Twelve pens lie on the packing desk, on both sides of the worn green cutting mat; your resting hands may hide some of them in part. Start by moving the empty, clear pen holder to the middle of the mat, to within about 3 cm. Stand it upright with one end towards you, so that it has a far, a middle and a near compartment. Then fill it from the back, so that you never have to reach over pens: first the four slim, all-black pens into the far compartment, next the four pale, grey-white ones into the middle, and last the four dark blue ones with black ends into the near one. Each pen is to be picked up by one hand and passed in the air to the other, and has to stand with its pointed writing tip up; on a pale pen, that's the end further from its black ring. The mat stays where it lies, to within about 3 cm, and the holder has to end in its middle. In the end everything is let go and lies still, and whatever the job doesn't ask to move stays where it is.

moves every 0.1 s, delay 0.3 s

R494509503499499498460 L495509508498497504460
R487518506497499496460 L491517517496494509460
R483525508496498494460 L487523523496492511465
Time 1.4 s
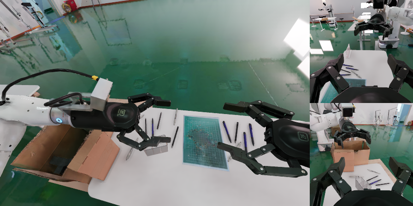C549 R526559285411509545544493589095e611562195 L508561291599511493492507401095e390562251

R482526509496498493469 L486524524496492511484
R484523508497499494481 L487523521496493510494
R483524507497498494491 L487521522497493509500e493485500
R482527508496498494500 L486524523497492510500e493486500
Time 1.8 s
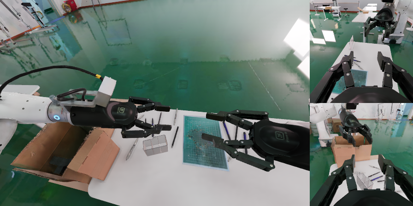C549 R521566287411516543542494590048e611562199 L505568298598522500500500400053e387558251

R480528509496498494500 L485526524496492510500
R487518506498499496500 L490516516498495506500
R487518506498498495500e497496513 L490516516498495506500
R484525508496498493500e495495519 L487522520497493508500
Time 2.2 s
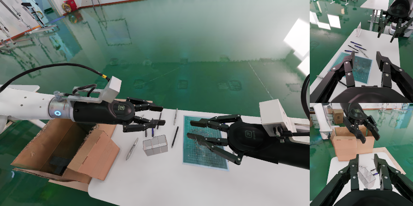C549 R514577290412526539540496592034e609562205 L499578307593535509511495401050e385554251

R480530508496498492500 L485526524497492509500
R487519505498498495500 L490516515498495506500
R487519505498498495500 L490515515498495506500
R484526507496499493500 L487522520497493508500
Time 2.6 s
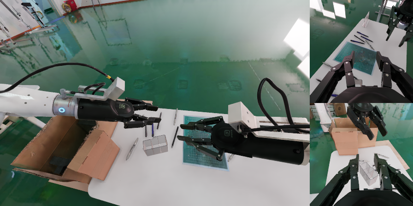C549 R508587293414536536537498593034e607562212 L495587315588545515521492403050e385551252

R479530506496498491500 L486526523498492509500
R487518505498498494500 L492516514499496505500
R487518505499499495500 L491516514498496505500
R484526506497499493500 L488522518497493508500
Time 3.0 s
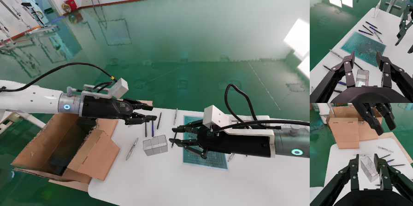C549 R502597295417545532535499594034e603562219 L489596322581555521531490406050e386550254

R479530504497498491500 L486526521497492509500
R486518504498499494500 L492515514499495505500
R487519503499499495500 L491516514499495506500
R484526505498500493500 L488523518498493508500
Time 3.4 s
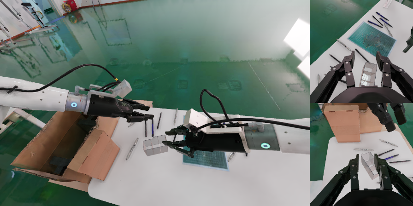C549 R496607297421554528534500594034e599561226 L484604329573563526541490409050e387549256

R480530504497499492500 L486526521498492509500
R486517503499499495500 L492516513498495505500
R487518503500500495500 L492515513499495505500
R485523504499500493500 L488521517498493507500
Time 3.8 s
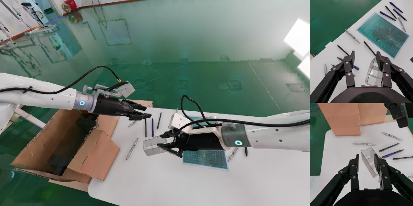C549 R490617299426563525533500594034e593561233 L479613336563571531551492414050e390549259

R483522502499499493500 L489522517498494508500
R488515503500500495500 L493515513498495506500
R491513502500500497500 L494513509499496505500
R491511501500500497500 L494512508499496504500
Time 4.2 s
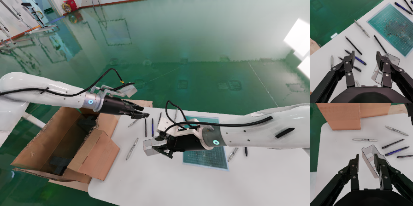C549 R484625300432569524533500594034e586561238 L474621343553577534559494420050e393549263

R492510500e494494507 L495510507499496504500
R493508500500500498500e496493506 L497507506499497503500
R496505502500500498500 L498506504499498503500
R496505501500500498500 L497506504499498503500
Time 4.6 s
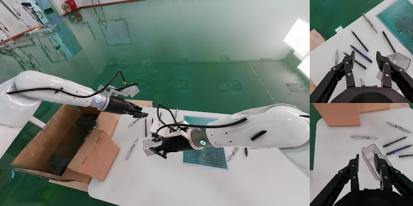C549 R480631301436573524533499594034e582561242 L471626347546581536565497424050e397549266

R496505501 L497506504500498503500
R495505501500500498500 L497506503499498502500
R495505501 L498505503499499502500
R497503500 L498503502
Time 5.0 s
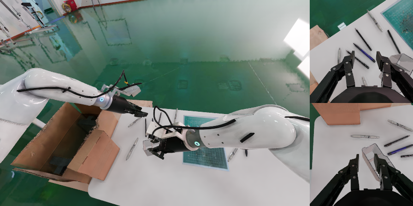C549 R478634301438575524534498594034e580560244 L470629349541584537568499427050e400549268

Re501496502
Re501495502
hold
hold
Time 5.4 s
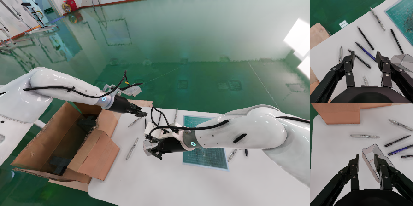C549 R477635301439576524534498594034e579560245 L469630350539585537569500428050e401549269

hold
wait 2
R496513501 L501501501500499500476
R491527503500500501500 L501502501500499500476
R489534501 L503503501500499500484
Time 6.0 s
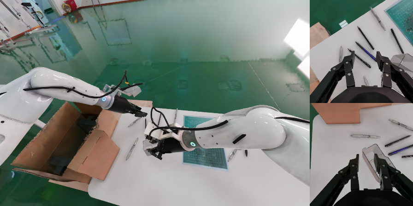C549 R477635301439576524534498594034e579559245 L469630350538585536569500428050e401549269

R489530502 L503504501499498500500
R490523502 L504505502
R492519501 L504505503499498500500
R495513501500500500486 L504505503499497500500
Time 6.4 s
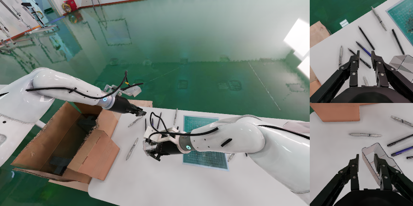C549 R474645302439575524534498594034e575564244 L469631351538585537571499429026e402549270

R496509500500500500486 L505505504499497500500
R498504500500500500484 L505505504499497500500
R499502498500500500491e503495502 L506505504499497500500
R499501499500500500490e504494502 L506506505499497500500
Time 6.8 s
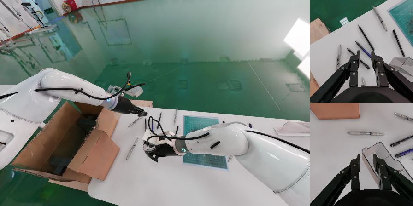C549 R471652303439575524534498594026e571568244 L470634351536586536573498432026e404550271

R500501500500499500493 L505507505499496500500
R501501500500499500487 L506507505499496500500
R500501499500500500491 L506508504499497500500
L506508504498497500500
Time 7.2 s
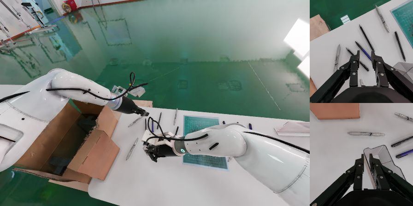C549 R471652303438575524534498594011e572567244 L472637353534587536577497436026e408551273

L506508504498496499500
R500498498 L507507504499496499500
R500495498 L506509504499496500500
R500487500e506487505 L506510503499496500500
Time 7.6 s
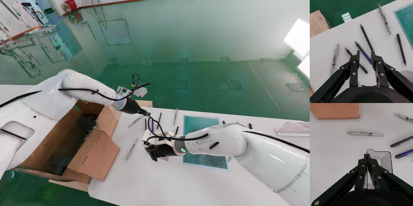C549 R471652303438575524534498594002e572566244 L473640354532588536581495441026e412552274

R500480501e507483507 L507509503499496500500
R504481508500504500499 L506510503499496500500
R509487513499508500499 L506510503498496500500
R516493520499512499499 L506510503498496500500
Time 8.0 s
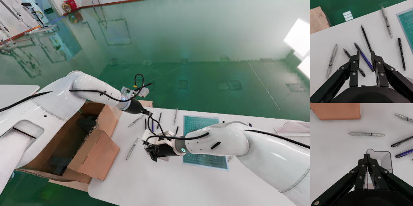C549 R471649303438575524534498594002e573564245 L475643356530588537584494446026e416554276

R518495525499514499499 L507508504499496500500
R521498528500515498499 L507507504500496500500
R524500528500516498499 L506508503500496500500
R516499519501510499499 L504507501
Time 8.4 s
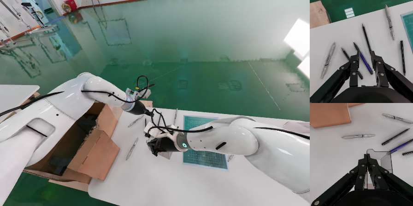C549 R475644309442576530548501588002e576560246 L477648357527589536588493452026e420555277

R518500518501510499499 L504506501499498500500
R522501522500514499499 L504507503499497500500
R521503519500511498499 L505505503
R522502517500510499499 L505504503500498500500
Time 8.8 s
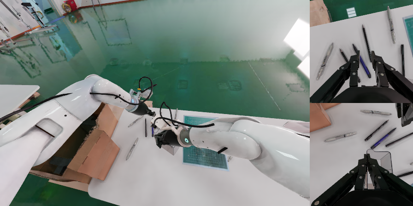C549 R483644318451577540565501576002e577559246 L479651358525590537590493457026e423556278

R525502520500513499499 L504505502499496500500
R525502518500512498499 L505504502
R524502516501511498499 L505504503500498500500
R527501517501513499499 L505505503500497500500
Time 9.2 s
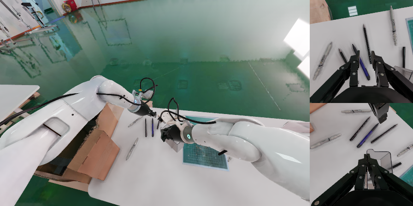C549 R493645327460578548578501563002e577560245 L480653359523590537592492461026e427557278

R526502515500511499499e500499501 L505504502
R527501514500512499499e500498501 L505505502500498500500
R531500516501514498499 L504506502500497500500
R528500513501511498499 L505505501500498500500
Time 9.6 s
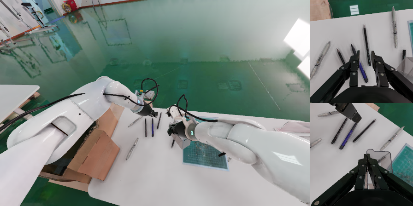C549 R503647334471579554588500547002e577561245 L481655360522590537593492465026e430557279

R527500510501512499499 L503505500500497500500
R532500511501515499499 L503506501500497500500
R527500509501511499499 L504505500
R526499507501512500499 L504505501499498500500
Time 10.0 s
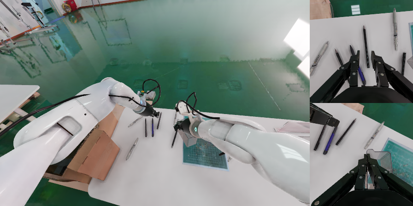C549 R515647340483579559595498530002e577561245 L482657361520591538595492469026e433558279

R532500506501515500499 L504506501499497500500
R525500505501511499499 L505502502
R519498503501510500499 L504501502501499500500
R519497502501511500499 L502502502500498500500
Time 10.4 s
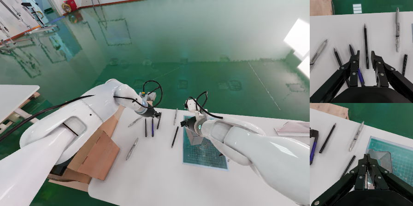C549 R528647344495578562599498510002e576563244 L483659361518591537596492472026e435559279

R518498501501509499499 L504503501e504496502
R512498501501507500499 L504502501500499500500
R510498499501506500499 L503499502
R508498498502506500499e499497502 L502500501
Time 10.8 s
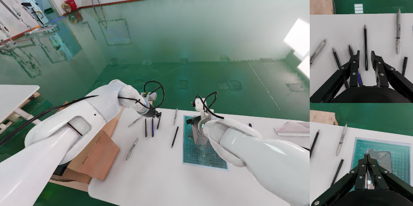C549 R537647345506577563600498494002e574565244 L484661361517591537597493475026e438559279

R507498498502505500499e499497502 L502500502
R508497499501504499499 L502501501500499500500
R509496500501505499499 L502500501
R506497499501504499499 L502500501
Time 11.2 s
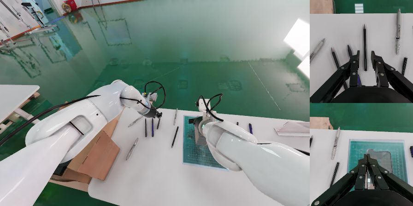C549 R541646344511576564599499485002e573565244 L484661361516591538597493476026e438558280

R505498499501503500499
R503499500 L501500501
L501499501
hold
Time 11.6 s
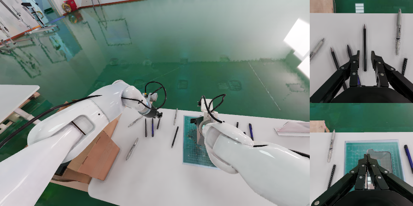C549 R544645344515575564598498479002e572565245 L485662361516591538597493477026e439558280

hold
R500508496
R500516492500499499499
R498517493
R499512498
R499507501 L501510500500499499500
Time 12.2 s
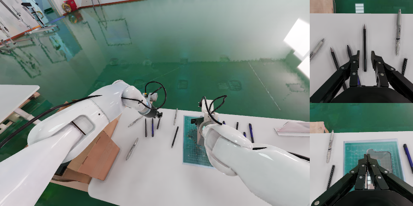C549 R545647343516575564597498478002e572567244 L485662361516591538597493477026e439558280

R499505500 L502520500500498498500
R498503500500500501517 L501528496
R499503499500500501517 L503527497
R500496499498500500513 L503521498
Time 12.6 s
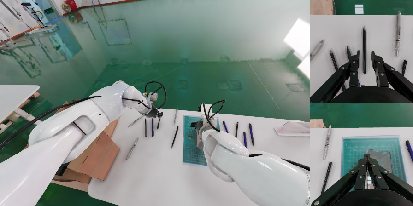C549 R545651342516575564598498479002e572569242 L485663362517591538597492477026e440559279

R500489499497500500500 L504516497
R498477502496500501500 L502510498500499499486
R498472500494500502500 L501507498500499499486
R497471501494500504514 L500504499500500500478
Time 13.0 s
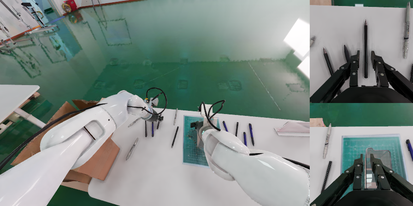C549 R545651342516576563598498478017e572568243 L485673362517591538597492478026e444563278

R497477500495499504514 L499503499500500500485
R496482499495498505510 L499502498500500500492
R496484499496498506500 L499502498499500500492e499496502
R494487499497498508500 L497498499499499500492e496493503
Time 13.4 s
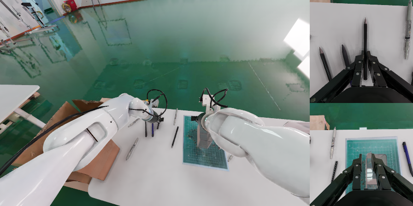C549 R544640342513581558598499479026e573558248 L486675362517591539597491478008e444564277

R493490498497497508500e515482499 L496493499
R492492498497497508500e516484497 L497485500500501499492
R492493499497496509500 L496478501500502498492
R490496498498496510500 L501479499501504494492
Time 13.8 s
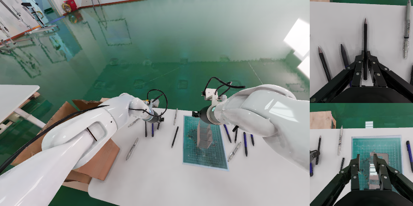C549 R542634342503585553598507483032e577552249 L487674361517591538597490479008e443562278

R491497498499497510500 L506483498502507491492
R489500496499497509500 L509490492504508488492
R490501496498497509500 L512491490505509486492
R489502496499497510500 L514494485506509486492
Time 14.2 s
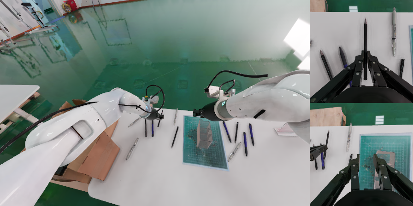C549 R538631341489586550597519488032e583548247 L489665361526589538595485472008e435561278

R489502496499497510500 L516493484506508485493
R490504495499497510500 L521494478508508486493
R490503496500497510500 L520493477509506486493
R494503497500499506500 L511498484505504492493
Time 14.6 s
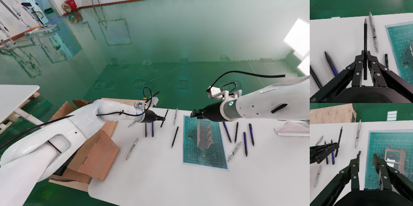C549 R534632339476584548595531493032e587551243 L497661356548578540585471455008e420567271

R494502498500499505500 L508498485505501493493
R491501498501498506500 L517490481511503490493
R495503497500499505500 L512498478507502493493
R496503497500499505500 L509498482505500494493
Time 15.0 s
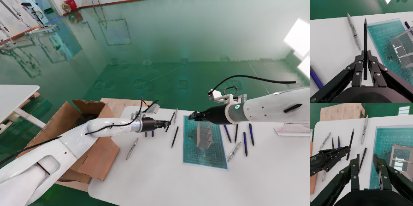C549 R531633338465581547591541497032e589554240 L505658349563565543575464444008e412576260

R495502498500499505500e504501496 L513491484508501494493
R496503498500499504500e503501497 L512496480506500494493
R497500499501499503500 L509497486504500496493
R498500500 L506497490503499497493
